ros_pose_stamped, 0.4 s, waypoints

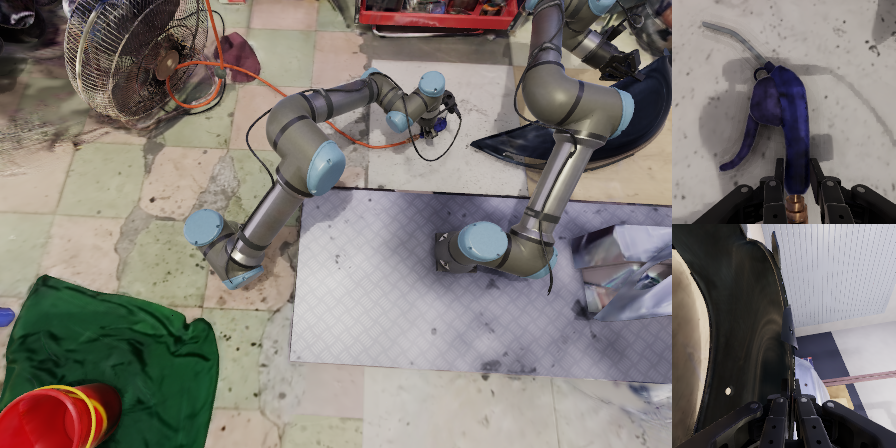R 561 -938 259, -57 -82 -5, -15 5 99, 6. L 467 -308 38, 9 -23 -97, -89 -46 3, 28. Camera -200 5 1067, 26 2 -96, 5 -100 0
right_pose: {position: {x: 0.5608, y: -0.9377, z: 0.2594}, orientation: {x: 0.673, y: -0.270, z: -0.158, w: 0.671}}
right_gripper: {position: 0.0056}
left_pose: {position: {x: 0.4670, y: -0.3076, z: 0.0379}, orientation: {x: 0.848, y: -0.515, z: 0.100, w: 0.076}}
left_gripper: {position: 0.0281}

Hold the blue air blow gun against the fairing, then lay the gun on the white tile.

right_pose: {position: {x: 0.5603, y: -0.9377, z: 0.2531}, orientation: {x: 0.673, y: -0.269, z: -0.159, w: 0.671}}
right_gripper: {position: 0.0001}
left_pose: {position: {x: 0.4671, y: -0.3078, z: 0.0342}, orientation: {x: 0.848, y: -0.515, z: 0.100, w: 0.077}}
left_gripper: {position: 0.0000}
